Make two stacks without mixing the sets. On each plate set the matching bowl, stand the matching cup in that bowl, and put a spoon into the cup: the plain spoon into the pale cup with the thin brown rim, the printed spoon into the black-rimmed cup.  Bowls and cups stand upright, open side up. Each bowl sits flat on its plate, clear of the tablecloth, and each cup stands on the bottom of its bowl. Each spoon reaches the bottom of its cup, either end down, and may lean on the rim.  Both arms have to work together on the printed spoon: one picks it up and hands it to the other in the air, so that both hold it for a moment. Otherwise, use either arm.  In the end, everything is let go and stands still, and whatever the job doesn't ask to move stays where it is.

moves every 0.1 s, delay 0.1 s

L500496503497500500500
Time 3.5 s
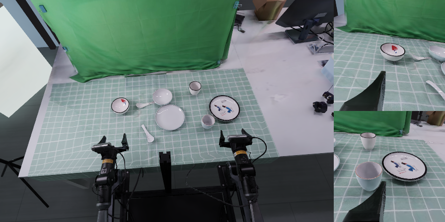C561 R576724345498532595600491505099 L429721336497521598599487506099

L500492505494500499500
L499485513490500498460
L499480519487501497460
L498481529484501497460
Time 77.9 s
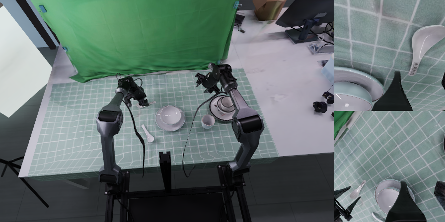C561 R538709401476592529577537448045 L461748404535593511468501595061

R462490500495512512500
R469491500495510510500
R467492499495510510500
R467492499495510510500
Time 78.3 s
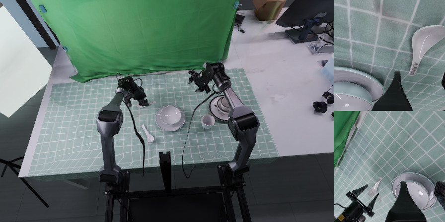C561 R528707402470591529566542437045 L461748404535593511468501595061

R469493499496510510500
R477494499497507507500
R480495500498506506500
R482494501498505506500
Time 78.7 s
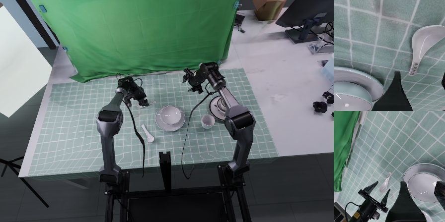C561 R520706402466589529555544429045 L461748404535593511468501595061

R483494502499505506500
R484494501499504505500
R485495501499504505500
R486495502500504505500
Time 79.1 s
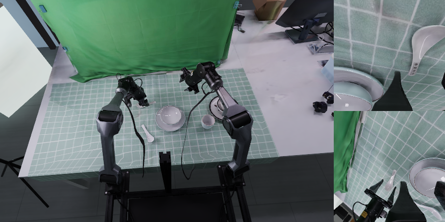C561 R515705402464589529550545425045 L461748404535593511468501595061

R487495502500503505500
R487494502500503505500
R489494502500502504500
R492495501500502503500
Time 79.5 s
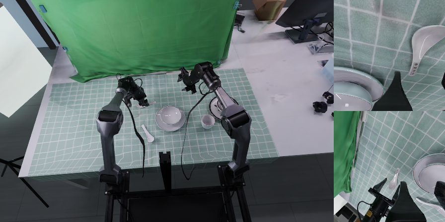C561 R512705402463588530546545423045 L461748404535593511468501595061

R494495501
R496496501
R496496501
R497497501
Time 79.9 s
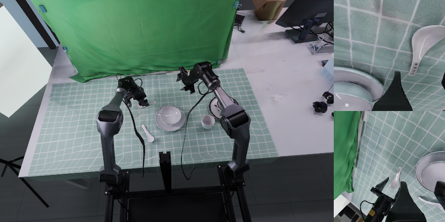C561 R511704403462588530544545422045 L461748404535593511468501595061

R497497501
R497497500
R497497500
R497497500
R497496501
R497496501
R497497500
R498497500
R498497500
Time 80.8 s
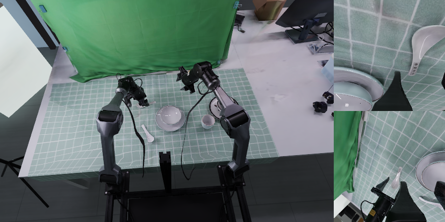C561 R511704403462587530544546423045 L461748404535593511468501595061

R498497500
R498497500
R498497500
R498497500
R498498500
R498499500
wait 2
L501507501499500500495
L501515501499500500495
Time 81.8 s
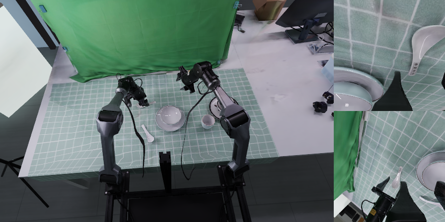C561 R511704403462587530544546423045 L461748404535593511468501595060

L503522503500500500492
L505528504500499500492
L506529502499500499492
L506527500499500499492
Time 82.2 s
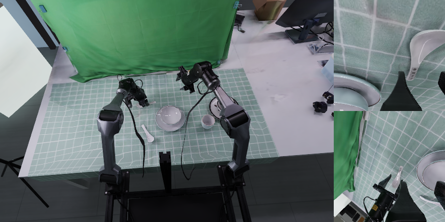C561 R511704403461587530543546423045 L461752406534593513467500594049

L506522499499500500492
L505519499499500500492
L505515498498501500492
L504513498498501500495
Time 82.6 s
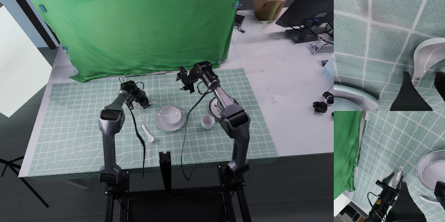C561 R511704403461587530543546423045 L462757407535593513466499594037

L503511497
L503509498
L503508498499501500495
L503508498499500500495
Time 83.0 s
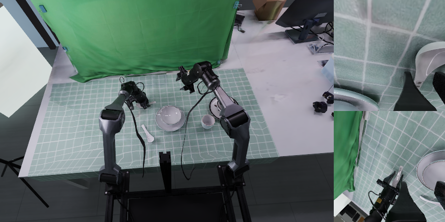C561 R510704403461587530543546423045 L462758406535593512466500594035

L503507498499500500492
L503508497498500500492
L503508497498501500492
L503508497498501500492
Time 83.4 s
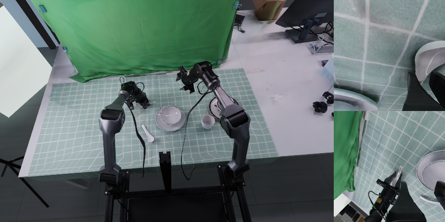C561 R510704403461587530543546423045 L462758407535593513466499594023

L503508497498501500492
L503508497498500500492
L503507497498500500492
L503508497498501500495
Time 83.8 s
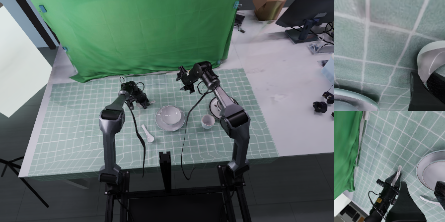C561 R510704403461587530543546423045 L462758407535593513466499594017

L503508497498501500495
L503498496498501500506
L503489496
L508475497503500498500
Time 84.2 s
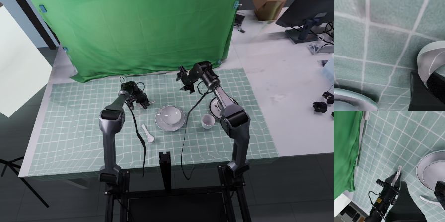C561 R510704403461587530543546423045 L462758407535593513467500594017

L513463497507500496500
L527454496513500494500
L541452496517500491500
L551453496520500490500
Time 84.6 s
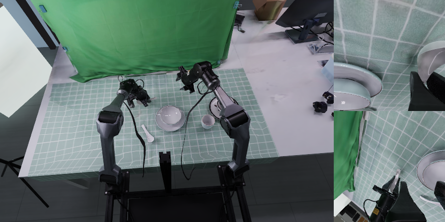C561 R510704403461587530543546423045 L467746406539590521466493594017

L554453497522500490500
L553454497522499490500
L551454498523499490500
L544459498520499491500
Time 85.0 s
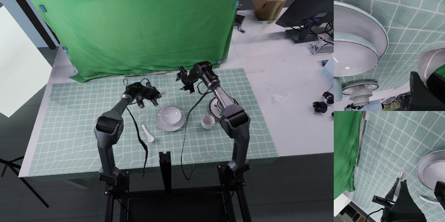C561 R510704403461587530543546423045 L485730404549577541464475590017

L538464498518499492500
L528473499513499494500
L521480499510499496500
L512489500506499498500
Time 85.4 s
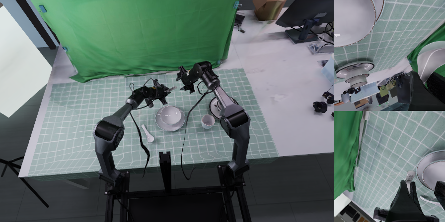C561 R510704403461587530543546423045 L497719403555564554461463584017

L506495500503500499500
L502499500
hold
hold
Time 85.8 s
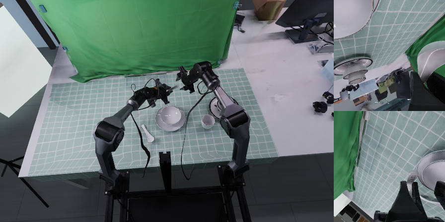C561 R510704403461587530543546423045 L499717403556561556460461583017

hold
R498505501
R495511501499500501500
R493517503
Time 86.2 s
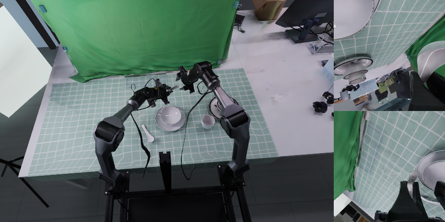C561 R510704403461587531543547423045 L499717403556561556460460583017

R493522502
R495521502
R496518501
R496514501
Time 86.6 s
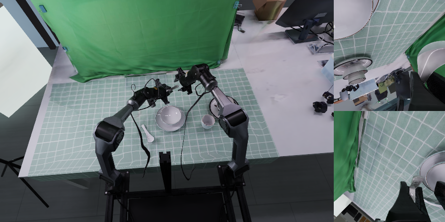C561 R508709405460586531542547422045 L499717403556561556460460583017

R496512501
R498510500
R498511500
R498511500
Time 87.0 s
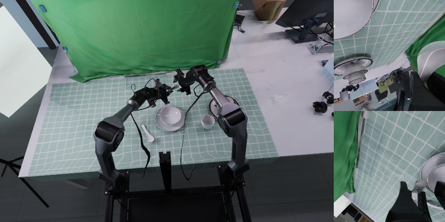C561 R507711406460586531542547422045 L499717403556561556460460583017

R498511499
R499510499
R499508498
R500506498
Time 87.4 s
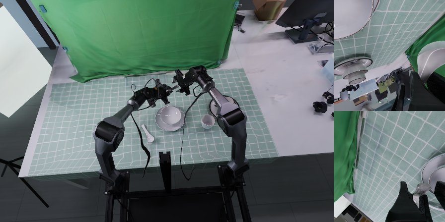C561 R506713406460586531542547422045 L499717403556561556460460583017

R501505498498499499495
R501505498498499499495
R501505498498499499492
R501503497499499499492
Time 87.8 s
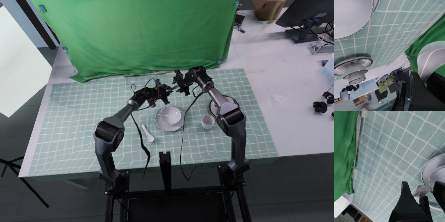C561 R505714406460587530542547422039 L499717403556561556460460583017

R502502497499499499492
R502501497499499499492
R502501498499499499492
R502501497499499499492
